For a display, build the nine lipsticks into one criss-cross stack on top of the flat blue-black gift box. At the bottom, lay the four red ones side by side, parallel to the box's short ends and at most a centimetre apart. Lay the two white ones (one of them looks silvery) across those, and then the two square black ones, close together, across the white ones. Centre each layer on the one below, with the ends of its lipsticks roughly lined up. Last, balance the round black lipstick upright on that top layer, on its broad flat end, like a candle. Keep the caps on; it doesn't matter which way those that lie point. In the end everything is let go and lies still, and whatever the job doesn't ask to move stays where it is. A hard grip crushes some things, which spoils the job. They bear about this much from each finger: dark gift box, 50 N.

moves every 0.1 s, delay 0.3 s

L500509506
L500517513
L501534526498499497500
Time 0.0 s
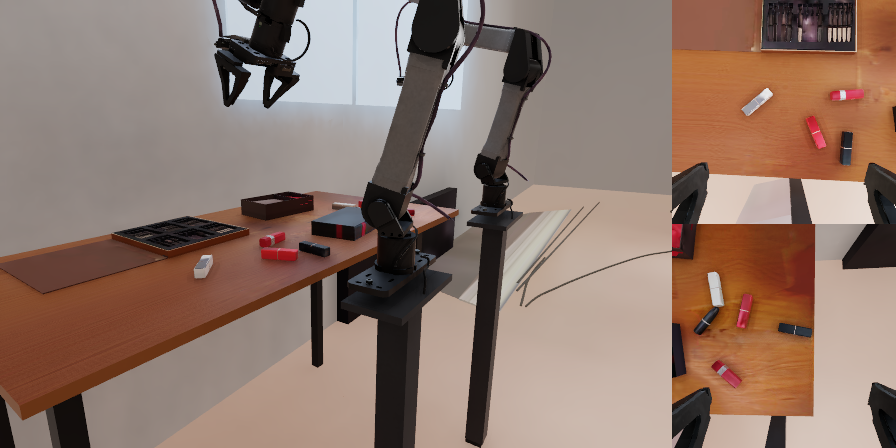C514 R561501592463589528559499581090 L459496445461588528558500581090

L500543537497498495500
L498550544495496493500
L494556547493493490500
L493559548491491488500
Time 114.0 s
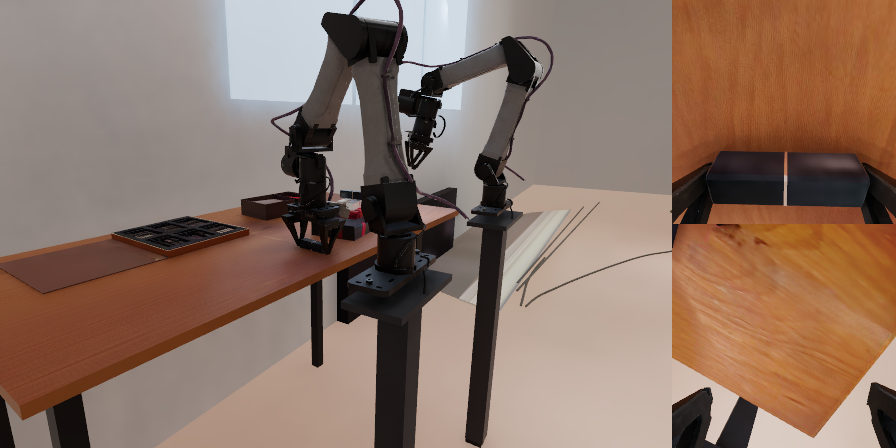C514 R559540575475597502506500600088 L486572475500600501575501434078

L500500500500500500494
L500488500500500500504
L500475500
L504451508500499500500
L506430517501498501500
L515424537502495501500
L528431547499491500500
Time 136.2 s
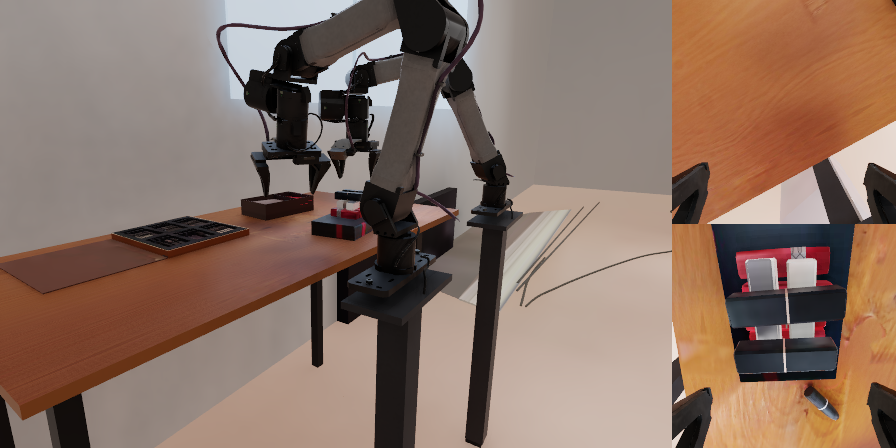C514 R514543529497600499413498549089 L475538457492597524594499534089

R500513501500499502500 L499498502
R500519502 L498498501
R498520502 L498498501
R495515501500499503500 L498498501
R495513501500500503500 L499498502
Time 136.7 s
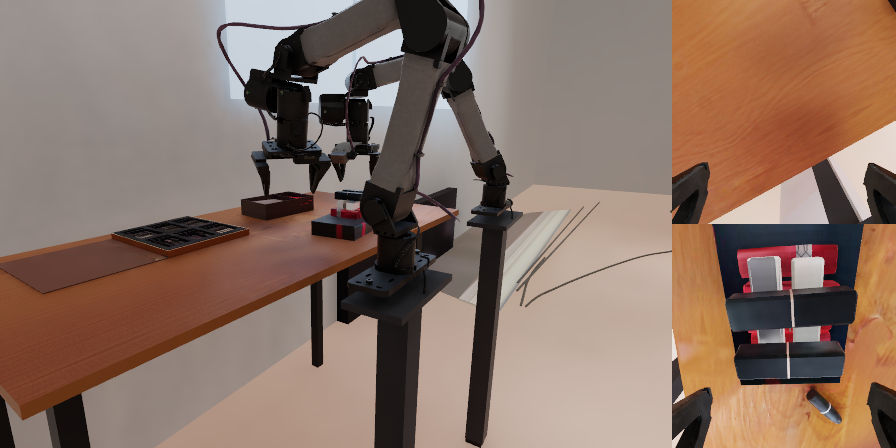C514 R515546529499600499412499548089 L475538457492597524594499534089

R496511501 L499498502
R497511501500500500500 L498499501
R497507501 L498499501
R498506501 L498499501
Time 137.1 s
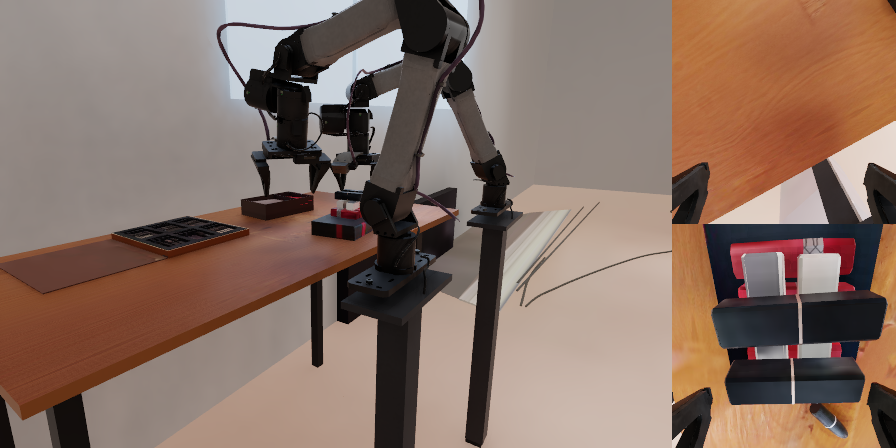C514 R515551529498600499412499548089 L475538457492597524594499534089

R498503501 L499499501
R498501501 L499499501
R498501501 L499499501
R498501501
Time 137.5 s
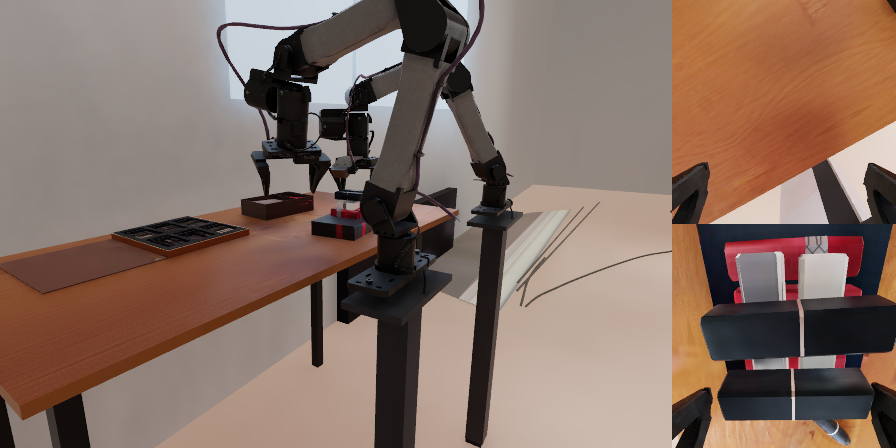C514 R515553529499600499412499548089 L475538457492597524594499534089

R498501502 L499499501
R498501502 L499499501
R498501502
R498501501
R498501501
R499501502
R499501502
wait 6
R500501500500500500479
R501501500500500500479
R501501500500500500489
R501500500500500499493
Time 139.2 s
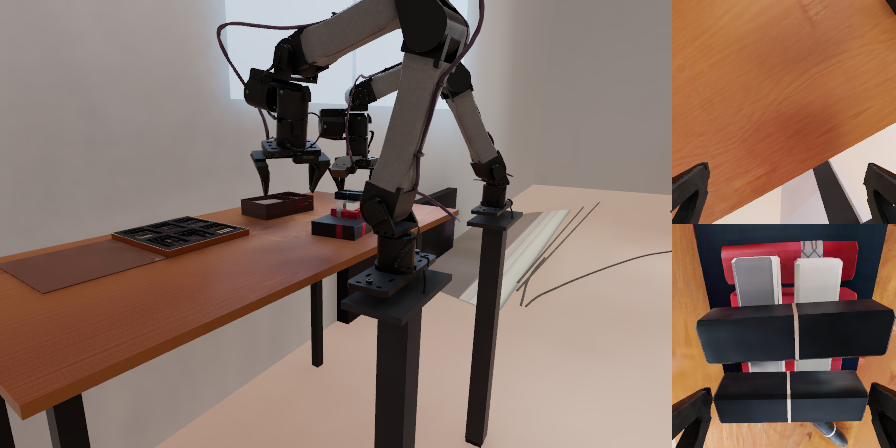C514 R514553529498600499412499547084 L475538457492597525594499534089

R501501500500500499493
R501500500500500499493
R501490501
R501480501
R501467501
R500457500
R499470494500501500490
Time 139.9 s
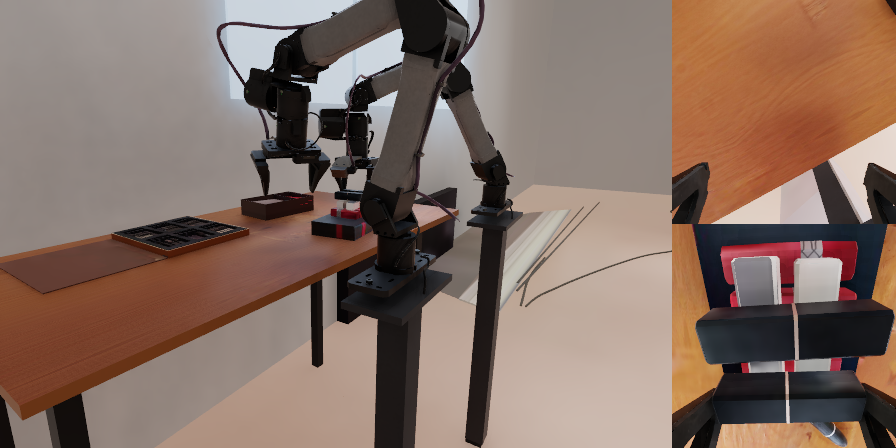C514 R514553529498600499412499547075 L475538457492597525594499535089

R499487488
R502504491501502497504
R502511492501502497500
R502507495
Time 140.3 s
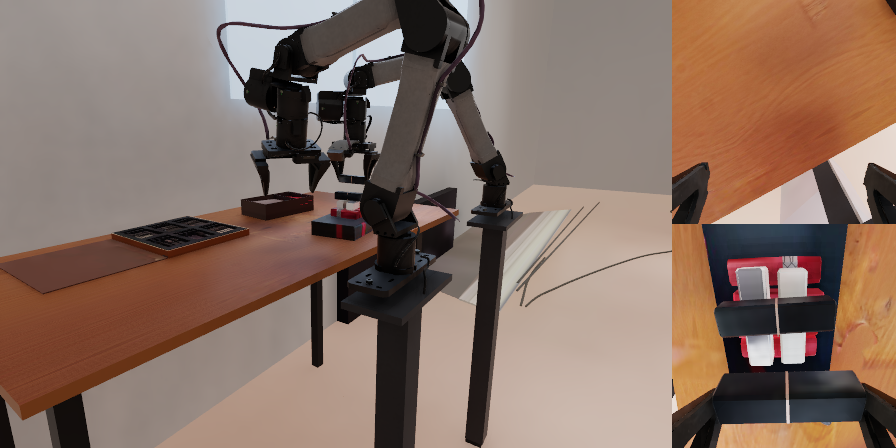C514 R512543529495600499412496547075 L475538457492597525594499535089

R501502497500502500490
R501501497
R501500497500501500504
R501500497
